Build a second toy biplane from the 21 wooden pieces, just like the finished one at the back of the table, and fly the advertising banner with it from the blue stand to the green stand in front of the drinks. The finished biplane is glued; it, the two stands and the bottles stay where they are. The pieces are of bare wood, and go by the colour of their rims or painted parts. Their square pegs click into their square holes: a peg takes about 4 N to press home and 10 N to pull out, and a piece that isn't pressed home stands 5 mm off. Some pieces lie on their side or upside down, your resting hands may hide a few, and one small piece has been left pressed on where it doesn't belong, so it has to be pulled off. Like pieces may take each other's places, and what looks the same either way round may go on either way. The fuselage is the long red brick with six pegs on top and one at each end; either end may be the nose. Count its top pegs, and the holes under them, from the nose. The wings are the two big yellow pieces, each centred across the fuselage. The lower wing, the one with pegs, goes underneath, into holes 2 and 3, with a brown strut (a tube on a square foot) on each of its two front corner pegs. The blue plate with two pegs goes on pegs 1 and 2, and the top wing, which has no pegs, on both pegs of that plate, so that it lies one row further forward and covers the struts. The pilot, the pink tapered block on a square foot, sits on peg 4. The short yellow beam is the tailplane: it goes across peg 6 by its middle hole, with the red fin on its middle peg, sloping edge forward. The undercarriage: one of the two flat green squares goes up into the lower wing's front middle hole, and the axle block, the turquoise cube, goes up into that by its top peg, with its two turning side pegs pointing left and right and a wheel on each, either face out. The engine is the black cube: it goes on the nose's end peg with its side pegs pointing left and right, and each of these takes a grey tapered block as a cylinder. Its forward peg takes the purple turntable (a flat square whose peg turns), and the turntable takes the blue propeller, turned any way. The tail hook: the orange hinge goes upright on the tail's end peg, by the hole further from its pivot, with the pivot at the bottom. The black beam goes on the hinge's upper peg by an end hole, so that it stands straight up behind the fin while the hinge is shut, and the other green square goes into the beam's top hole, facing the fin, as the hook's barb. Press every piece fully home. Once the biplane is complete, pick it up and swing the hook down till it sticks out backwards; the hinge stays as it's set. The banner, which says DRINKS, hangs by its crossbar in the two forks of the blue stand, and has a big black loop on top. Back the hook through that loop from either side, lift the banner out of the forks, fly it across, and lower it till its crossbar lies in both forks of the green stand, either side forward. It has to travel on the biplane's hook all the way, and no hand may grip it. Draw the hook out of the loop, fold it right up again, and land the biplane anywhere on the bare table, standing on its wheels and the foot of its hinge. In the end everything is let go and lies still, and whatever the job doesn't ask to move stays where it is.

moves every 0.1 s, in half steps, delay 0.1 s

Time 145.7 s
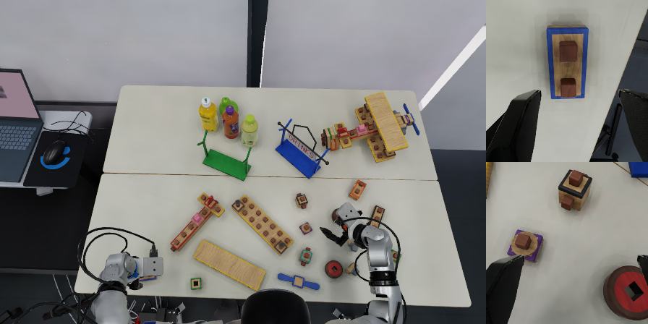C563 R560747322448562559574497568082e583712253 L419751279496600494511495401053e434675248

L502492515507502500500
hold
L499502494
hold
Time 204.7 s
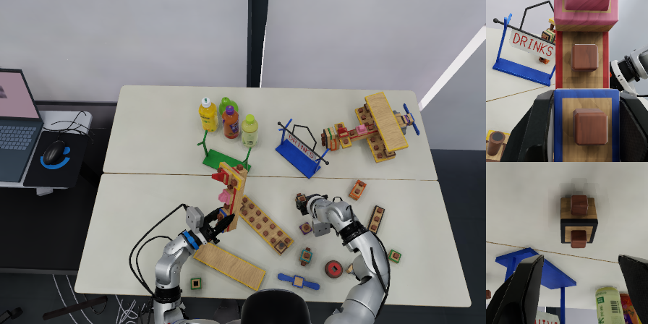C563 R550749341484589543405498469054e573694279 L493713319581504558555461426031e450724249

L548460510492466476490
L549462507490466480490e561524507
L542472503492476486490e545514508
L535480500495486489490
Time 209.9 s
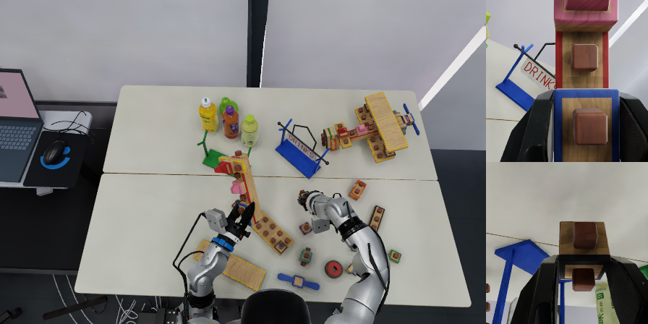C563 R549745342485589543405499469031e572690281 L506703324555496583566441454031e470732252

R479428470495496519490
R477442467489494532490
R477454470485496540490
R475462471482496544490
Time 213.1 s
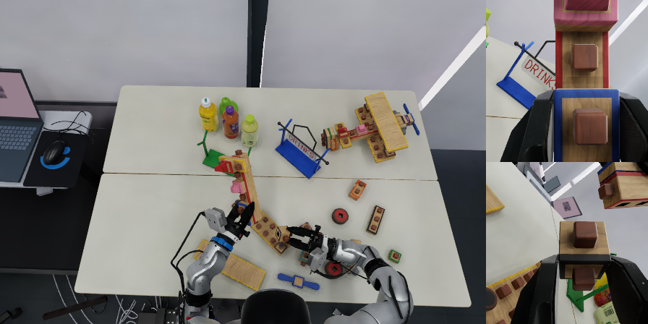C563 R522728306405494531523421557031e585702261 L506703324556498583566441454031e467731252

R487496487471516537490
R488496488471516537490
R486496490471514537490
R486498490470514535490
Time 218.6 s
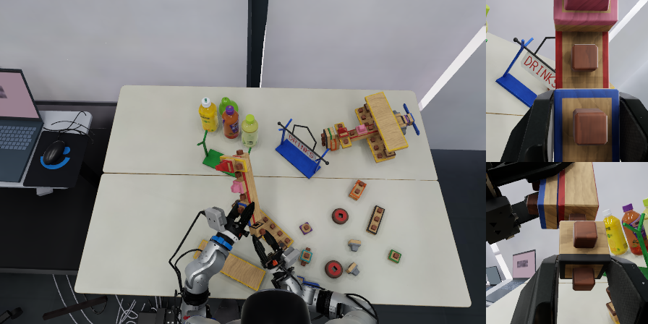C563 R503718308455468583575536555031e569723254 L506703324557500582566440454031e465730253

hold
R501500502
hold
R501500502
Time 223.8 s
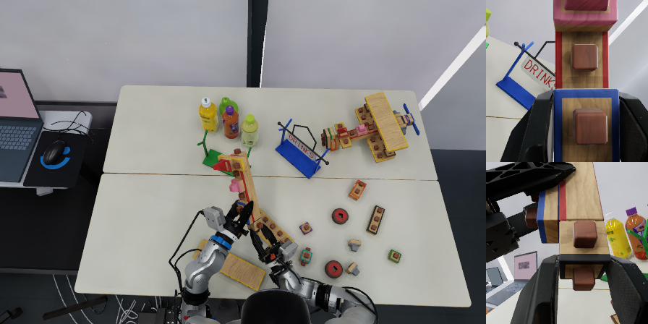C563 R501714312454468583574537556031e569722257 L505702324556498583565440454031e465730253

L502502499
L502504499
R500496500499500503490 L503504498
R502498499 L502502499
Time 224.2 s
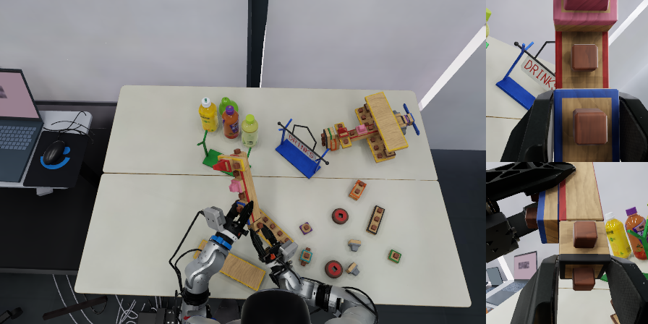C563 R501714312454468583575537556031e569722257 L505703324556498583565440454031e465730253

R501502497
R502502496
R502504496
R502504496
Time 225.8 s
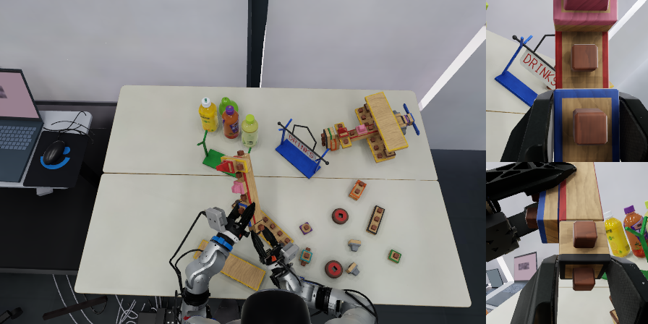C563 R502715311455468583574538555031e569722256 L506704323558500581565440454031e465730253

R499508491 L495496503
R500500500 L500500500500500500490
hold
hold
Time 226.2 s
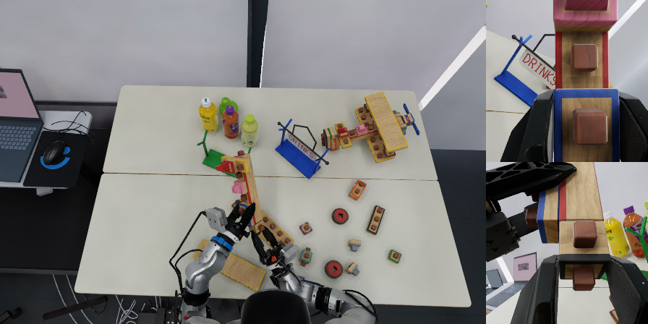C563 R502715311455468583574538555031e569722256 L506704323558500581565440453031e465730253

hold
R496500498 L500500500
R493500497 L498498501501498502490
R495500496
R497502495
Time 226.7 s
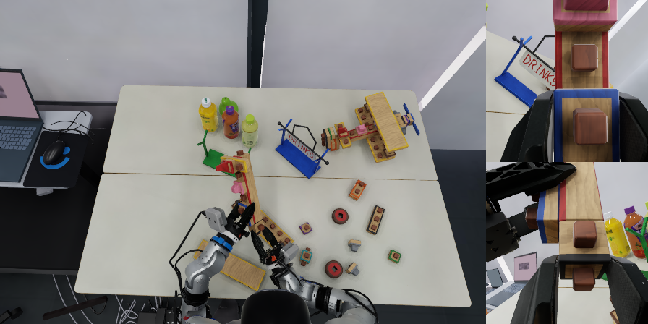C563 R502715311455468583574538555031e569722256 L506704323558500582565440454031e465730253

R500504496
R500506496
R500508493
R500508493
R500510493
R499510491 L497496502
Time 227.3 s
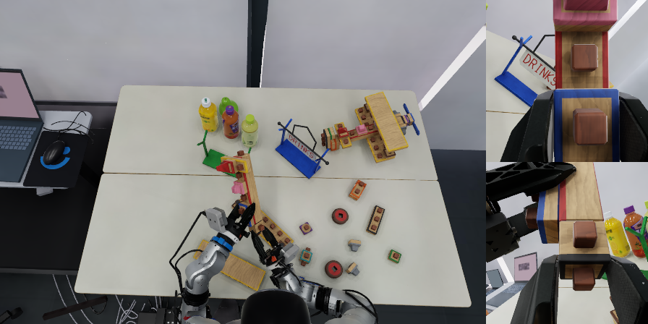C563 R502715311455468583574539555031e569722256 L506704323558500581565440453031e465730253

R499510491 L497498502
R498510489 L497496502
R500500500500500500490 L500500500500500500490
hold
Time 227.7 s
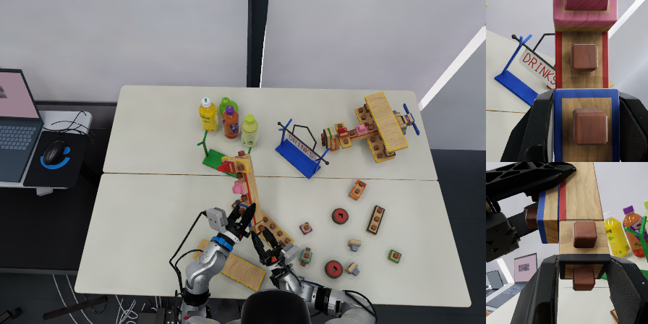C563 R502715310456468584574539554031e569722256 L507704323558500581566441453031e465730253

hold
hold
hold
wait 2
R499502498500500500519
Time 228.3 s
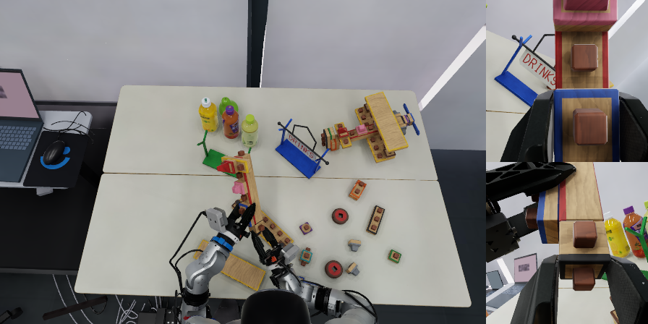C563 R502715311456467584574539555031e569722256 L506704323558500581566441453031e465730253

R499502498500500500519
R500506500499500498514
R497510499
R497508499
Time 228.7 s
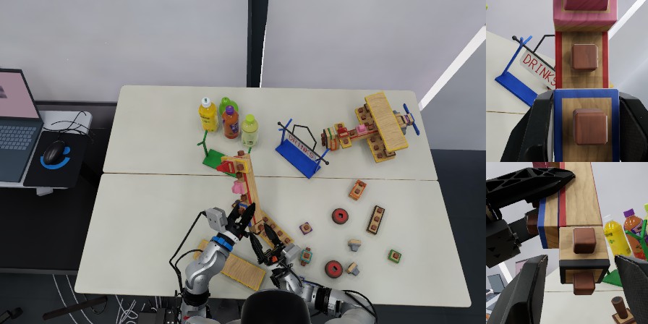C563 R503714310456466583573540555049e569722256 L506704323558500582566441453031e465730253

R498508501
R500504500
R511508484
R522512467498500504500
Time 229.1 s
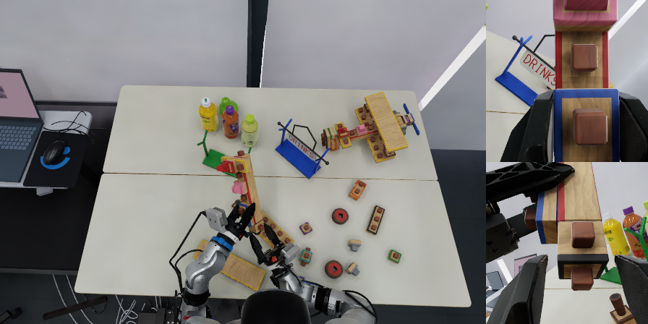C563 R503715311456467584574539554049e569722256 L506704323558500582566441453031e465730253

R544514461502502496500
R561516465507502489500
R546510476507500489500
R544512484507500484505
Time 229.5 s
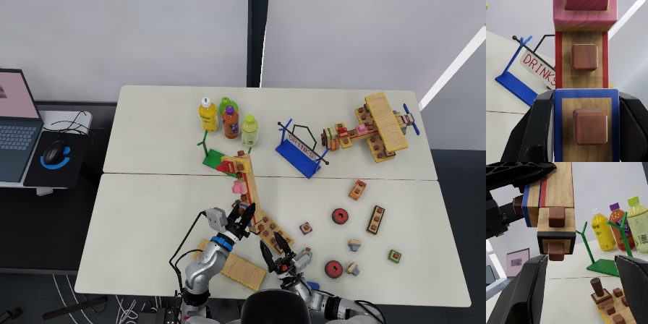C563 R511720305457470585577536552049e575720250 L506704323558500582566441453031e465730253

R554522492504502476505
R562528494504502472500
R562530494500500474500
R569534493498500473500
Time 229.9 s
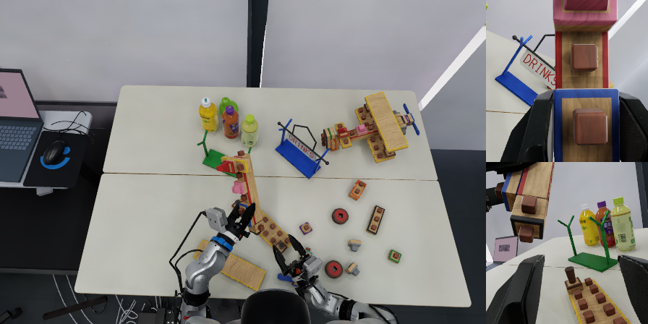C563 R520724304453474584582523553053e581715247 L506704323558500581566441453031e465730253

R572538495495502473500
R571538494493500474500
R573540493490500473500e523468481
R576542490490500473500e521468480
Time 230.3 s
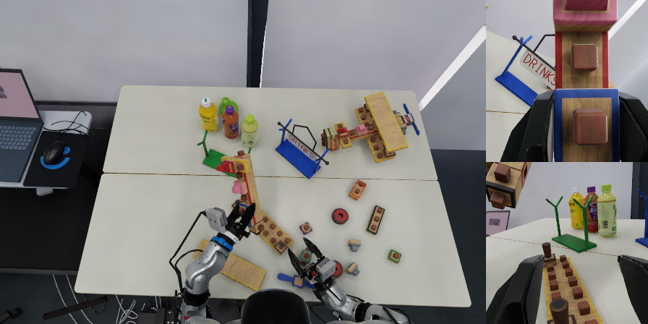C563 R532731302448484584584510554053e586709246 L506704323558500581566441453031e465730253

R579538491490500473500
R583534493490498473500
R581536487486498473500
R581536483483498473500
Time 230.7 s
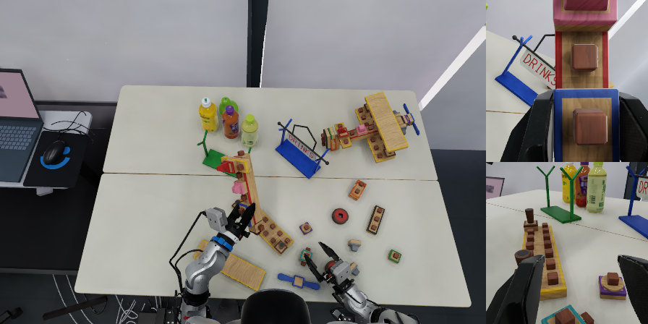C563 R544739300445498583583500555053e590704243 L506704323558500581566441453031e465730253

R584534481483498473500
R580534481483498476500
R582530477480498475500
R587528474479498473500
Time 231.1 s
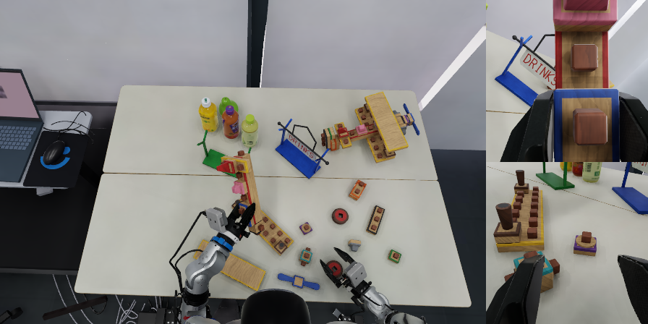C563 R556745296442514580580494559053e592699242 L506704323558500581566441453031e465730253

R579524475480498475500
R574520475478498476500
R569516474477498479500
R567514475477498479500
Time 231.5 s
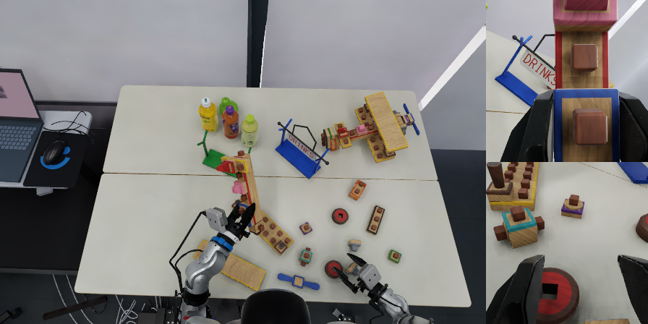C563 R567749291441530575577492563053e593695242 L506704323558500581566441453031e465730253

R549510481485500483500
R546504483486500485500
R540500485486500485500
R542500484483502484500 Le490496499
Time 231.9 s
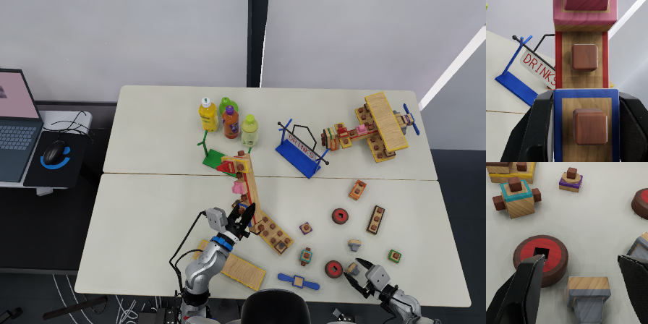C563 R573751288441541570575493566053e593691241 L506704323558500581566441453031e465730253

R534500486487500487500 Le490496499
R529502487489500490500
R529500489489500490500
R532498487483500484500
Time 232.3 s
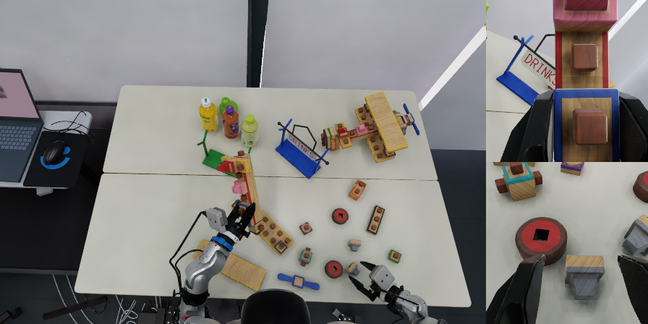C563 R576751285442548566573495568053e594688241 L506704323558501582566441454031e464730253

R528498485475498482500
R518500484479496485500
R513502487486498490500
R514502492494502494500
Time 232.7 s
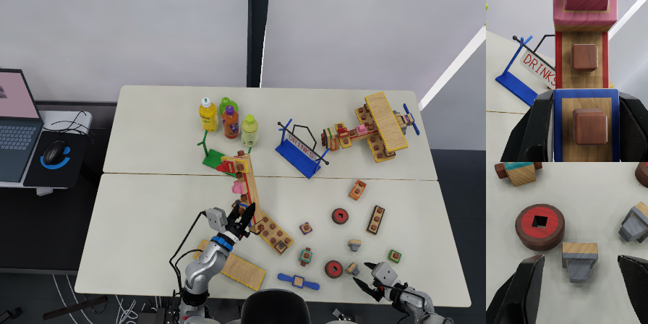C563 R578751283444557560571497570053e594683242 L506704323558500582566441454031e464730253

R517500497499502494500
R518498498499502494500
R518500498499502494500
R513500499
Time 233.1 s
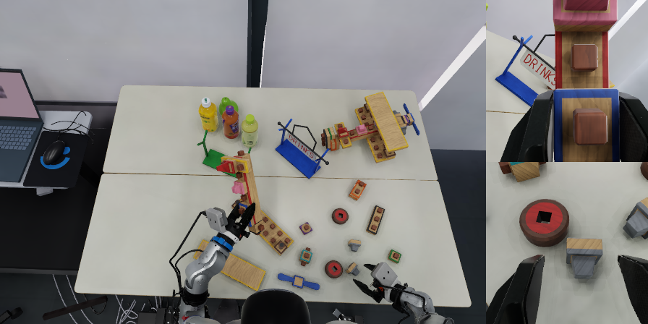C563 R578751282444560557571498571053e594682242 L506704323558500582566441454031e464730253

R510500501
R504498500
hold
hold
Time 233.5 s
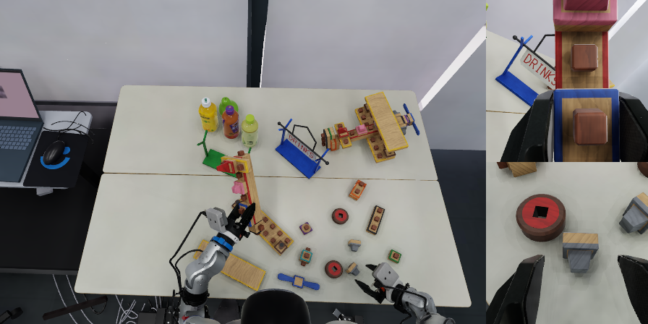C563 R580751282445561557571497570053e594682242 L506704323558500582566441454031e464730253

hold
hold
R495514508
R490526514500502500500
R490524511
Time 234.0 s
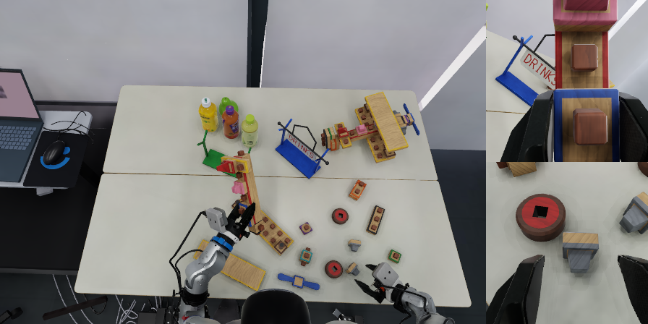C563 R579752282445561557571498570053e594682242 L506704323558500582566441454031e464730253

R491522508
R492522510500500500500
R488524512
R494516509
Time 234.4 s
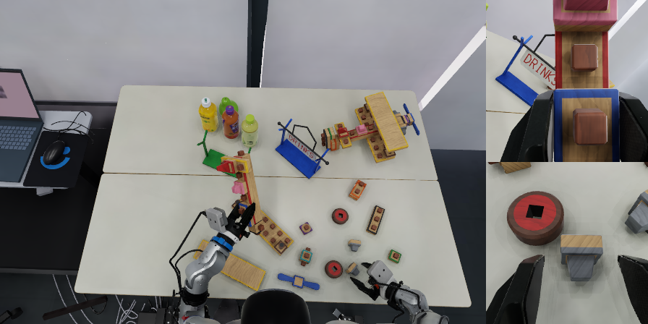C563 R578756284446561558572498569053e594686243 L506704323558500582566441454031e464730253

R495512508501500497500
R495512508
R492514510
R489516509
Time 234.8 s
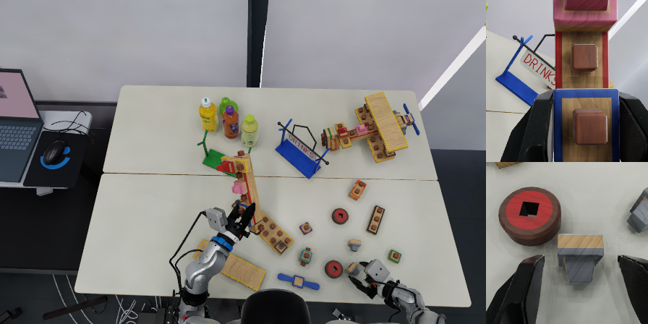C563 R577759285447561559573497569053e594688243 L506704323558500582566441454031e464730253

R492516510502500499500
R494510506
R496504505501500502463
R497500502501500502463
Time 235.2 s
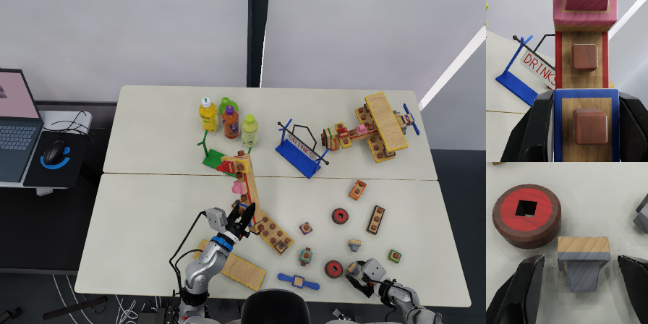C563 R576761286447561559573497568053e593690244 L506704323558500582566441454031e464730253

R497500502501500502476
R497500502500500500487
R497500502500498500487
R496500500500498500487
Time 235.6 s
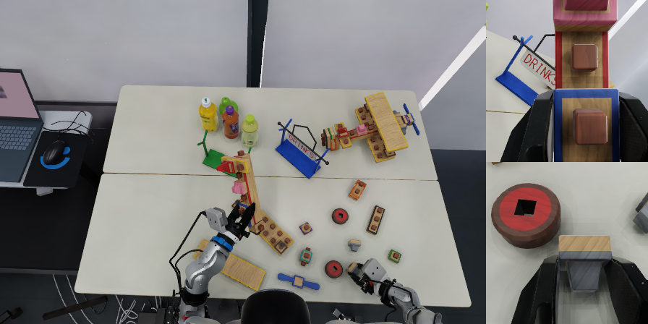C563 R576761286448561559573497568031e593690244 L506704323558500582566441454031e464730253

hold
hold
hold
hold
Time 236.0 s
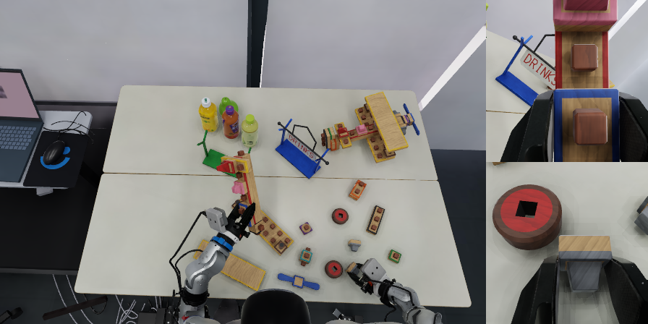C563 R576761286447561559573497568031e594690244 L506704323558500582566441454031e464730253

hold
R500482504 L493504507504492510490
R502464503 L485508514506484517490
R490458511500496504490 L474510523510474527490
R477464516500490507490 L468508524513470532490
R456472525502484511490 L467502523517470534490
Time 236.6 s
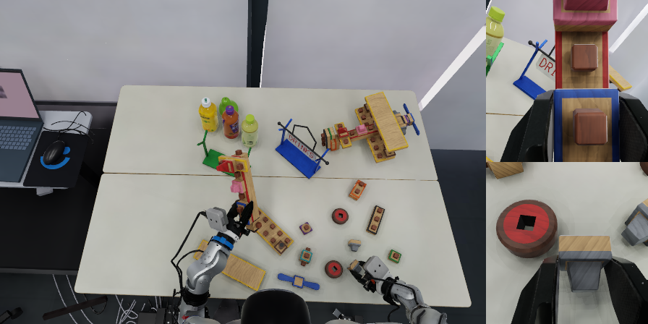C563 R576757287447561559572496569031e594686244 L504706325552503585573447457031e464730253

R447474528502484511490 L469496519519470535490
R432476528500482512490 L474492511523474533490
R423478524499480510490 L477488505525478529490
R438484517500484507490 L482488502521484522490
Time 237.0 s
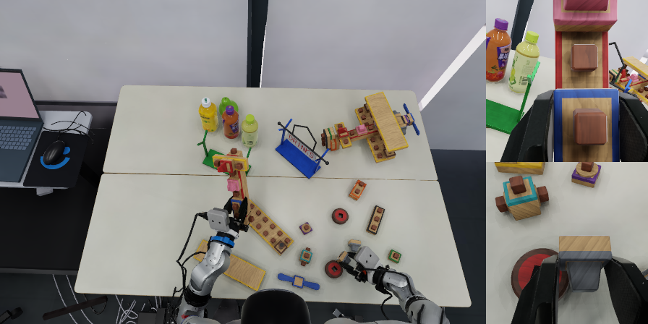C563 R566751293437556553565500576031e594684246 L498708329535504594589469468031e463730252

R437484516500486507490 L489484497522488520490
R430482520501486509490 L491484494523490521490
R419476524502484511490 L492484491524490523490
R417476521501484509490 L497482488525494522490
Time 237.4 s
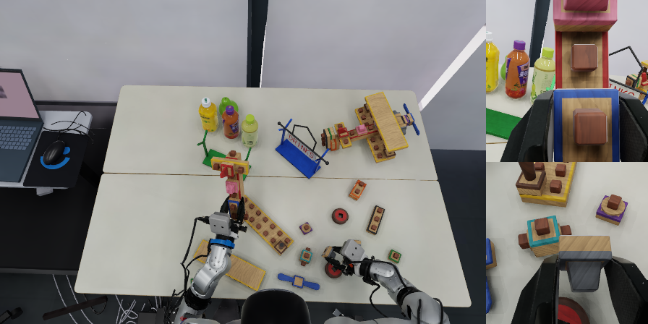C563 R554748296429553547557503582031e593684249 L496707329528498596595484472031e461729250

R417474518501484509490 L500480486526496519490
R414474518501484509490 L501482483526496519490
R440480513501490506490 L500486488517496513490
R442478512501490506490 L503488486517498513490
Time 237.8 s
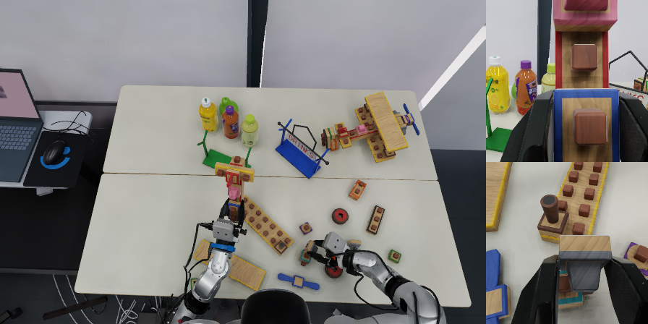C563 R540744299423549540549506587031e592685253 L496705327527489596596497473031e459729247

R436474514501490506490 L506488482520500513490
R416466517504486510490 L507488477522500517490
R441474511503490508490 L504488483517500513490
R440472509500492507490 L506488480519502512490
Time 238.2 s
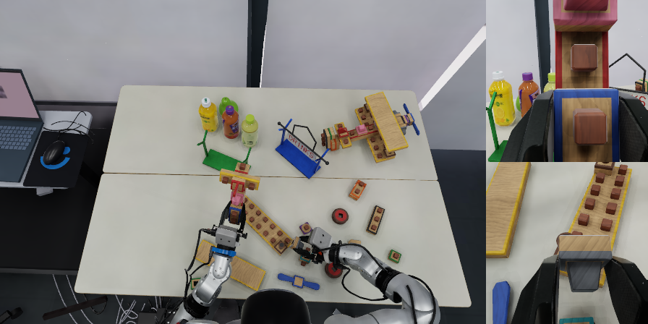C563 R531741300420547536544506590031e591687256 L496705325528483595596506472031e458729245

R433466513503492508490 L509490476519504512490
R414458513502488511490e482522535 L512492469523506514490
R441470508501492506490e488518522 L510490478518504510490
R444466509501494506490 L510492475518506510490
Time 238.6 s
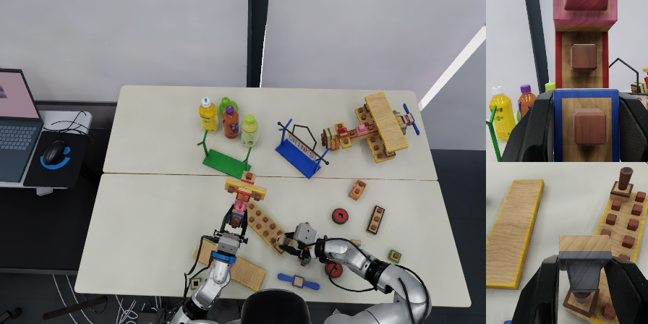C563 R519737301416544531538508592031e589689262 L498704321532476591594515471031e455728242

R444464509503496505490 L511494472515508509490
R434460508503494508490 L512498469516508511490
R445466506501494506490 L512496474515506509490
R462474503500496504490 L509494480511504507490
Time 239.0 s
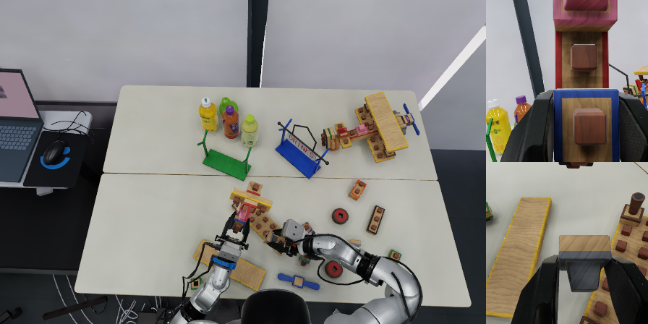C563 R510733302414543529535508593031e586691266 L500704317538471588592522468031e454727239

R467476504 L506496482510504505490
R470476505 L504498483508504505490
R469474503503498505490 L505498485508504505490
R473476502 L506498487507504503490
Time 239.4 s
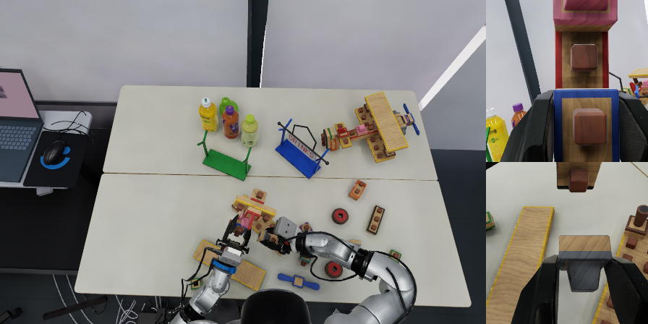C563 R506731303414543528535508593031e584691269 L501704314541468585591526466031e453726238

R473478502 L504498488507502503490
R473478502 L503500486505502504490
R473476502 L502500487505502504490
R478478502 L503498489505502504490
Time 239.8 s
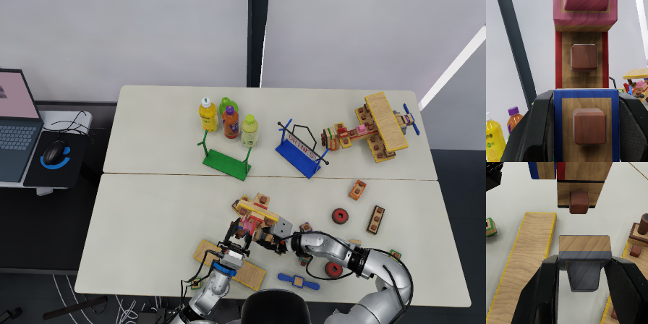C563 R503730303414543528535508593031e583692271 L502704312544467584589528464031e453726237

R481480500 L502496492506502501490
R486482500 L501498497
R488482500503498505490
R488482500503498505490
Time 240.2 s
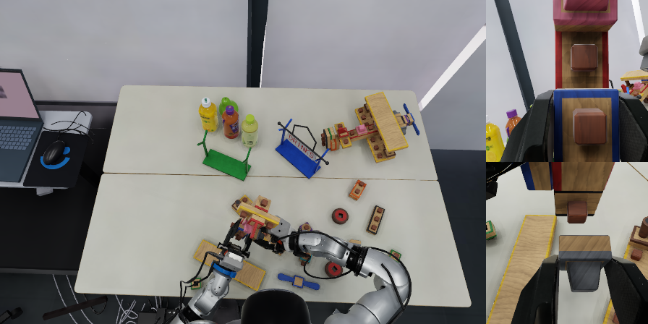C563 R502730304415543529535508593031e582692271 L502704312545466583589529464031e452726237

R488482500503496505490 L501496497
R491484501 L501496497
R496490500
R498496501
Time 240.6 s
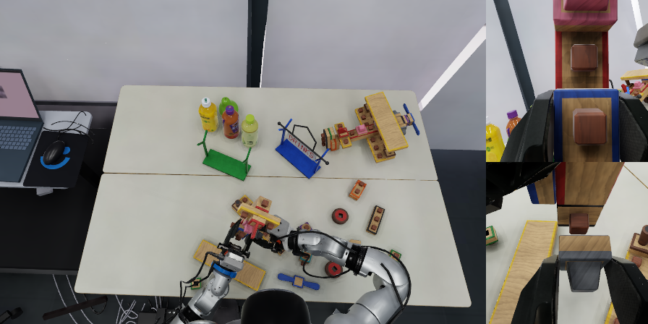C563 R501728304414542528534507594031e582692272 L503704311545466582588530464031e452726237

hold
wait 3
R497498499502502503490
R493498500505504509490
R493498500504504507490
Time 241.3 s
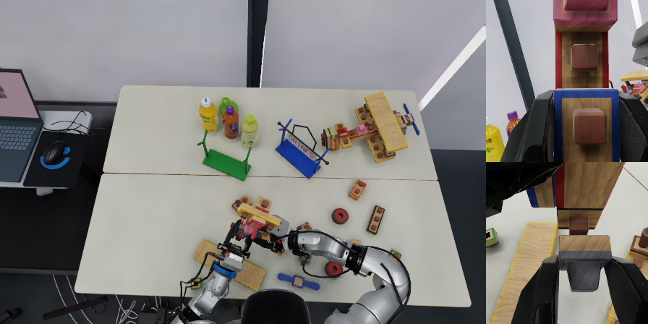C563 R500727304413540529534508594031e582692272 L503704311545466582588530464031e452726236

R493498500
hold
hold
R497500499
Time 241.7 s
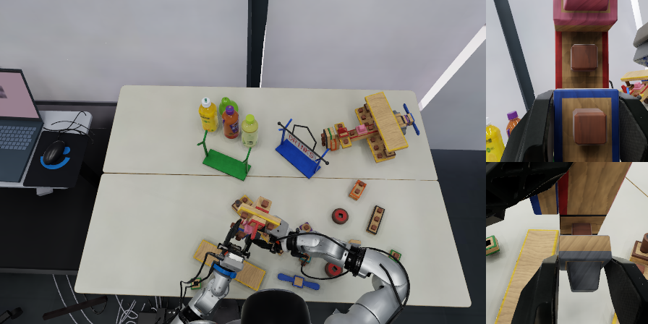C563 R499726304412537530535508593031e581693272 L503704311545466582588530464031e452726236

hold
hold
hold
hold
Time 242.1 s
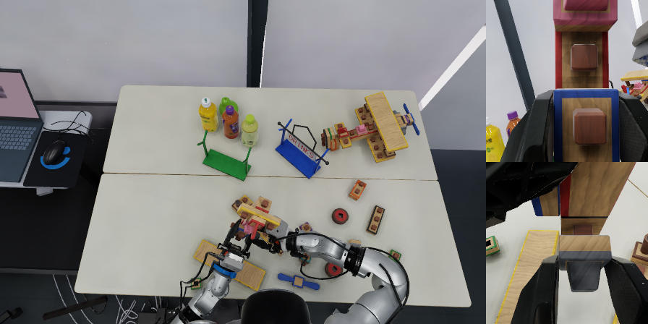C563 R499726304412537530535508593031e581693272 L503704311545466582588530464031e452726236

hold
R501502502
hold
R499502503
R500500504
R498500504
hold
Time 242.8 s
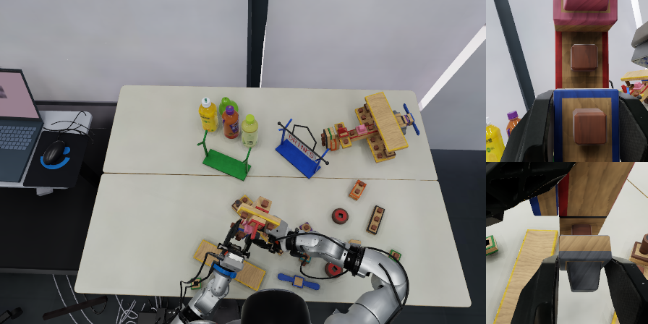C563 R498727304412538530535507593031e581693272 L503704311545466582588530464031e452726236

hold
R498500501
hold
R497500502
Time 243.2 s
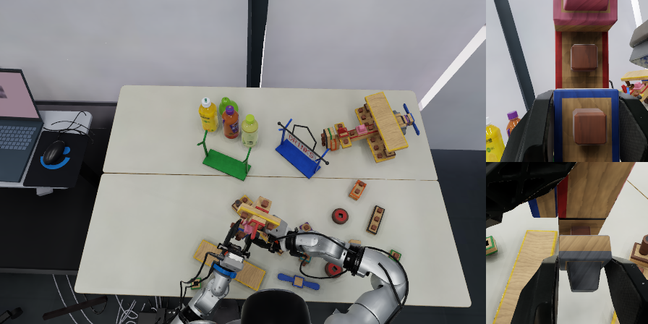C563 R498726304412538530535507593031e581693272 L503704311545466582588530464031e452726236

R497500502
R497500502
hold
hold
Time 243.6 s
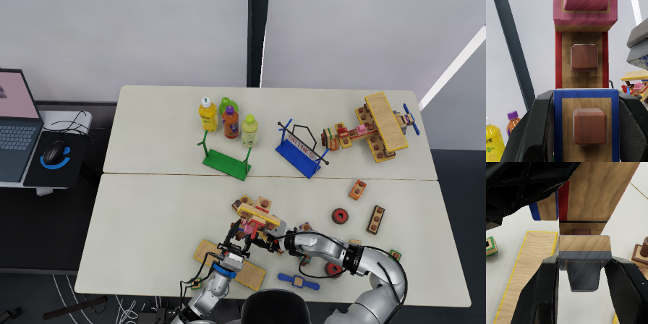C563 R498726304412537530535507593031e580693273 L503704311545466582588530464031e452726236

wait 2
R494496501 L502502499
R490494504
R488490503502500503490 L505504497498502501490
R488488503 L509504495498504501490
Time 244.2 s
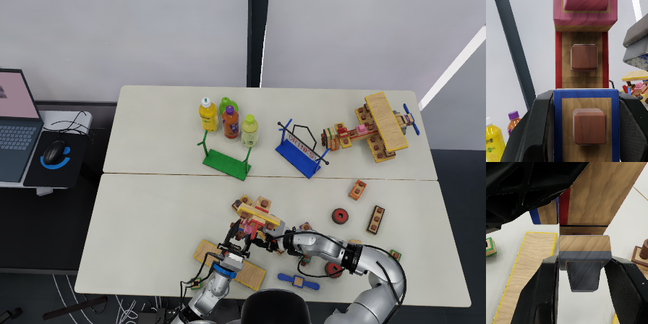C563 R497726305413538530535506594031e580693273 L502704311544465583589530465031e452726236

R488482503503498508490 L512504493497506499490
R488484503501498506490 L510504494497506499490
R488484503501498506490 L510502494498506501490
R488484503 L509502495498506501490
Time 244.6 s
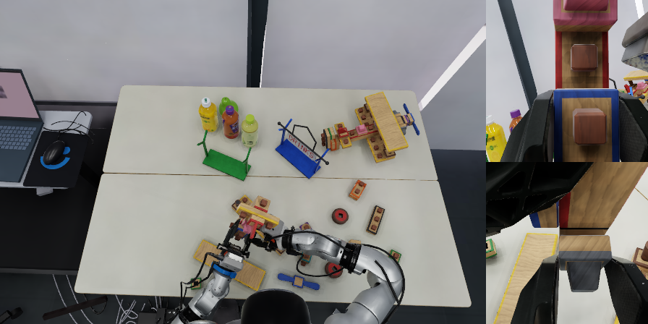C563 R496726305412538530535507594031e579694274 L502704312543466583589529466031e452726236

R489484502503500505490 L510502494500506500490
R491482501503500505490 L510502494500506500490
R491484501503500505490 L510502494500506500490
R491484501504500507490 L511502495498506501490
